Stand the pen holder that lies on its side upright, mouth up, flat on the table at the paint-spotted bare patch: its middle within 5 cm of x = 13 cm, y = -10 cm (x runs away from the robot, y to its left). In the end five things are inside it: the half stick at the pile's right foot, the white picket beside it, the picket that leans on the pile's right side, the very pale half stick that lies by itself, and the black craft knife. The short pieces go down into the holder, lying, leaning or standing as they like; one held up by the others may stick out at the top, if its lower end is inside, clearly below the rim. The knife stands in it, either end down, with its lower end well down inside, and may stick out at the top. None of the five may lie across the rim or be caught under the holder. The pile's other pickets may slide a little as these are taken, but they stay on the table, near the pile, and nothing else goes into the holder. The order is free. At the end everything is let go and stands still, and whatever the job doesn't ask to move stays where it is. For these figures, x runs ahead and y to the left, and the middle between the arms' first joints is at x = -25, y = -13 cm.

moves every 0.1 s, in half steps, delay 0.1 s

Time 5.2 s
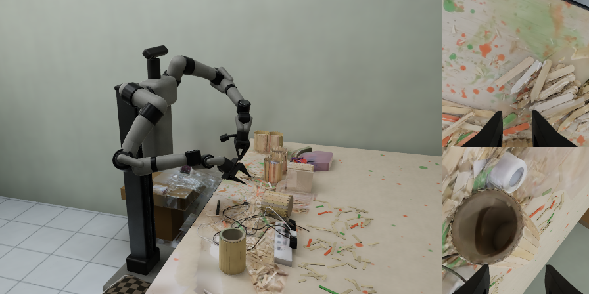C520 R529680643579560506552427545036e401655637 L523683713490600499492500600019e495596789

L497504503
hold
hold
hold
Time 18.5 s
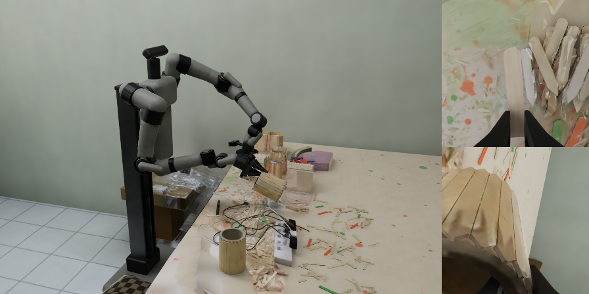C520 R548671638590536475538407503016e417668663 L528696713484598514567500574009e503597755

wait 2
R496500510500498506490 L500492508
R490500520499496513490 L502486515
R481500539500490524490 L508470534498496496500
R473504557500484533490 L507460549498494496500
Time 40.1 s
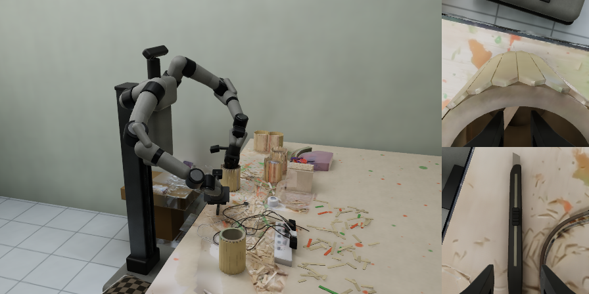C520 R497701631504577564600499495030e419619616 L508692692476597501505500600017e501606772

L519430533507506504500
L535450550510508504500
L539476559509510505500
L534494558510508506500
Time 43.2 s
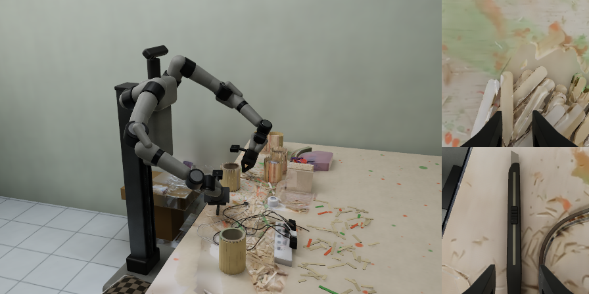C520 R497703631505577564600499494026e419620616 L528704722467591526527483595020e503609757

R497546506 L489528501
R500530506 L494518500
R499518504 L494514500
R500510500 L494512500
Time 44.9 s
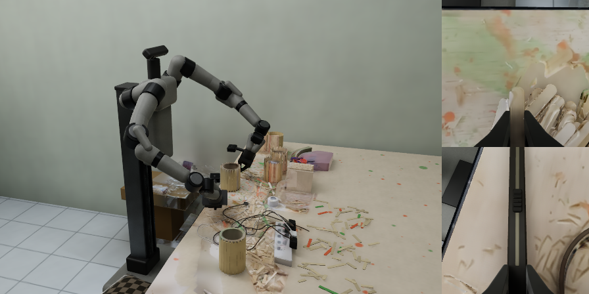C520 R494705634502579562600498500011e418619616 L524700721465590526530484594009e503606760

R515420498469484481490 L510396498497502495500
R510424501469482483490 L507414493494508492500
R511426502471484482490 L495448485488518489500
R516424501472484480490 L489474477482524487500e492464517
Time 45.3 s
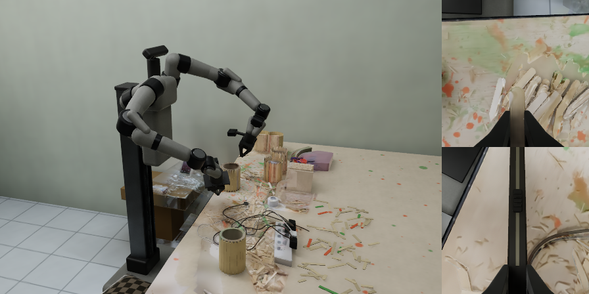C520 R497690636505589546598487514011e414605613 L525681719471592524534486593009e502593765

R513424501471484482490 L489488474479528484500e494476519
R514424502471484482490 L489486474481528483500
R514424505472482480490 L488484471479526484500
R513430504473486482490 L491486474481524486500
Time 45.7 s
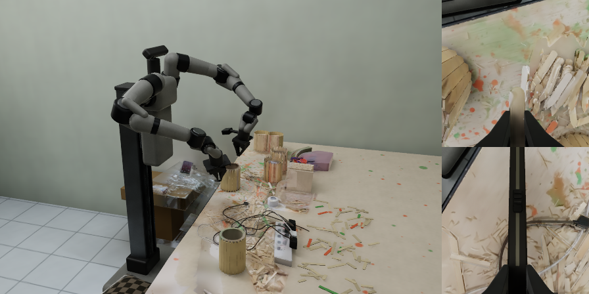C520 R498676638511595529593480530011e410594613 L521679713484597516552494585009e501589769

R510450501482492487490 L496492483488514489500
R508460500485492490490e486482501 L496494486490512494500
R508464500487492491490e489484501 L496496486490512494500
R504468504488492492490 L494496486490510494500
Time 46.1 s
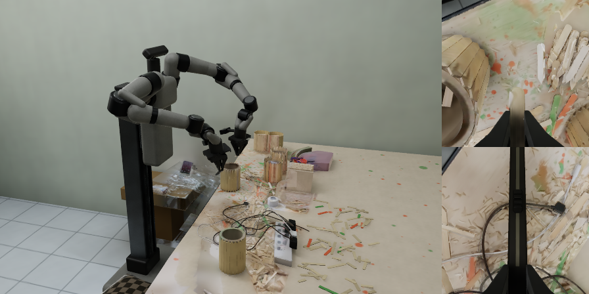C520 R500666639518597518589476540011e408588613 L520677709494599509562497578009e500588773

R497478500490496496490 L494496489491508495500
R501476499491496495490 L497496492493506496500
R504480496491498495490 L500498494496504496500
R504484496493498496490 L500498494497504497500
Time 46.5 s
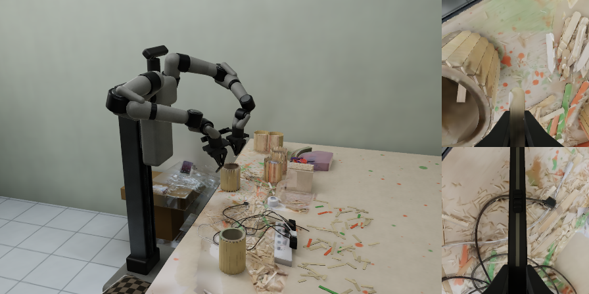C520 R500662640520597514586476544011e406586614 L519676708498600504567498574009e500588775

R504482498494498497490 L500498494496504499500
R503484497494498497490 L498498493496504499500
R503484497493498496490 L497498495496502499500
R503484497493498496490 L497498495496504499500
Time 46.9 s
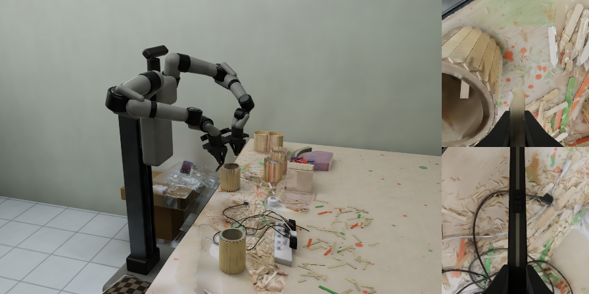C520 R501660641522597511585476547011e406585614 L519676707500600502569499572009e499588775

R503484497496498496490 L500498494
R501488496 L501498496
R504492496
R504492498
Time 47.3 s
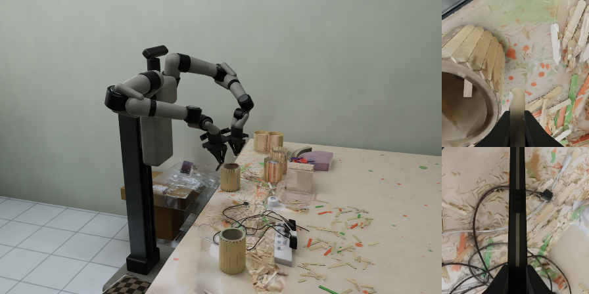C520 R500659640522597510584476548011e405583614 L519676706500600501570499571009e499589776

R504492498e502488504
R504492498
R510490495
R507494501
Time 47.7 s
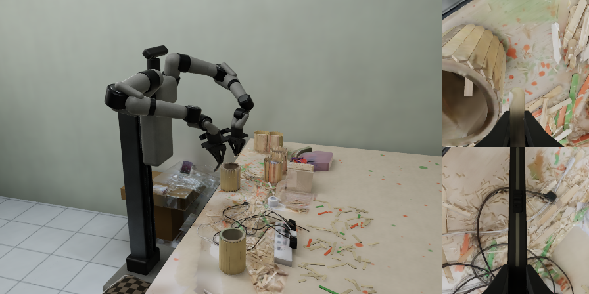C520 R500658640522597509585476548011e405582615 L519676706500600501570499571009e499588776

R499504504
R499504501
R500500500
hold
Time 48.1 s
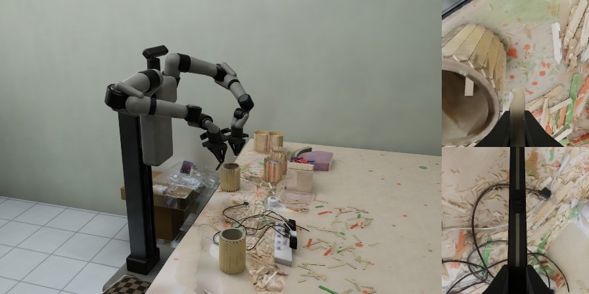C520 R501658640523597509584476548011e405582615 L519676706500600501570499571009e499588776

hold
hold
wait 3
L492502488499500499500
L483504474
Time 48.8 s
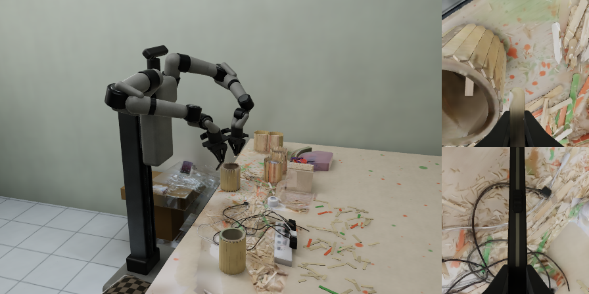C520 R501658640523597509584476548011e405582615 L519676706500600501570499571009e500589775

L472508456
L463514443
L469510456
L479528473
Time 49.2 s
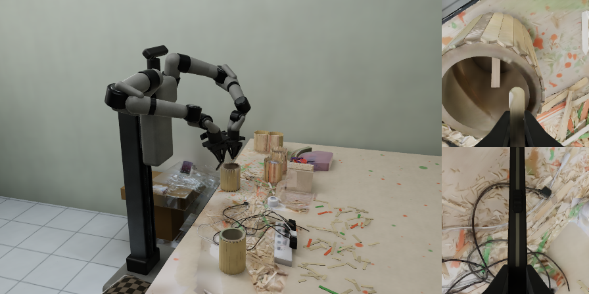C520 R501658640523597509584476548011e405582615 L514677696501600499571500570009e501591771

L489544482
L493540493
L494534495
L504534501
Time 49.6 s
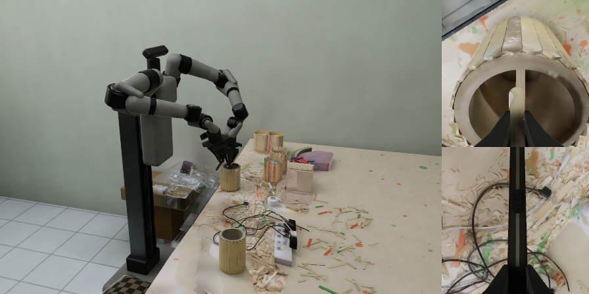C520 R501658640523597509584476548011e405582615 L510683692499600499571501571009e502596767

L503536503
L499530501
L499524499
L500516500
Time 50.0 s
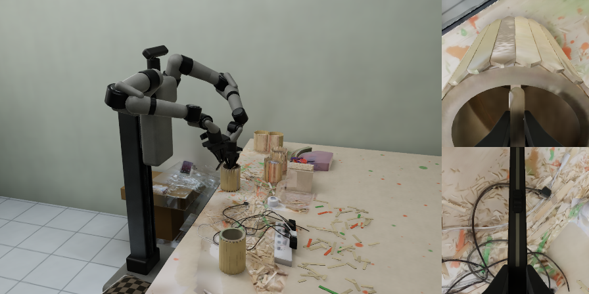C520 R501658640523597509584476548011e405582615 L511689693501600500571500571009e502599766

L499512501
L500512503
L501516501
L501516501
